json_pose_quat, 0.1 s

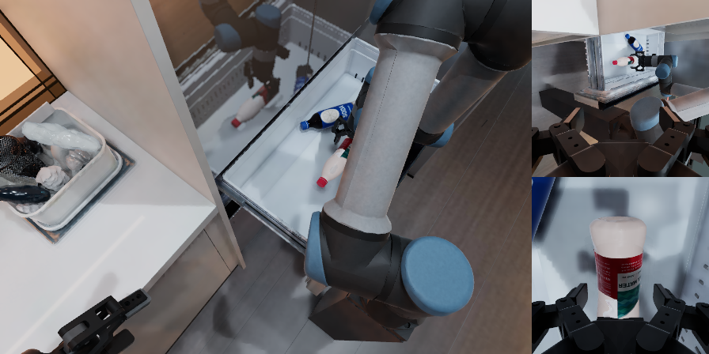R 295 -610 99, 0 18 -98, -100 -1 0, 75. L 301 74 580, -4 -76 -65, -3 -65 76, 85. Camera 146 -20 1057, 28 -33 -90, -78 -62 -2
{"right": {"position": [0.295, -0.610, 0.099], "rotation": [0.066, -0.707, 0.701, 0.064], "gripper": 0.075}, "left": {"position": [0.301, 0.074, 0.580], "rotation": [0.420, 0.907, -0.021, -0.012], "gripper": 0.085}}

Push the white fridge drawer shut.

{"right": {"position": [0.286, -0.614, 0.158], "rotation": [0.061, -0.746, 0.663, 0.029], "gripper": 0.074}, "left": {"rotation": [0.420, 0.907, -0.021, -0.011]}}
